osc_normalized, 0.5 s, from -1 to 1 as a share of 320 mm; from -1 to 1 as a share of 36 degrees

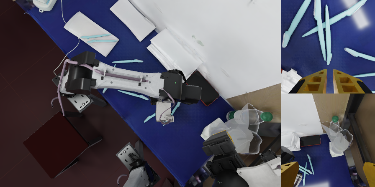R 254 -295 403, 70 -12 -70, -17 -99 0, 94. L 266 -69 91, -2 2 -100, -79 61 3, 7. Camera 146 -80 812, 10 10 -99, 74 -67 0

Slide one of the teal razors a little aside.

[0.000, 0.000, 0.000, 0.000, 0.000, 0.000, -1.00, -0.005, -0.003, -0.141, -0.002, -0.002, 0.000, 0.87]
